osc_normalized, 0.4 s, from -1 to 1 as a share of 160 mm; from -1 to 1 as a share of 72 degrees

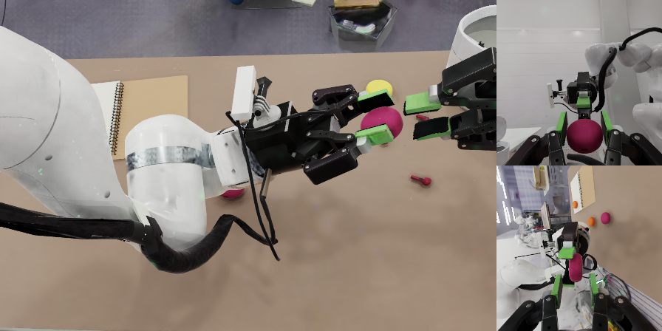R 397 -121 260, 12 91 -39, -4 -38 -92, 41. L 402 -81 258, -9 -87 48, -99 10 0, 48. Camera -12 18 694, 61 10 -78, 7 -99 -8

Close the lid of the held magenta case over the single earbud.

[0.002, 0.032, -0.013, -0.005, 0.005, -0.001, -0.01, 0.000, 0.000, 0.000, 0.000, 0.000, 0.000, 0.77]
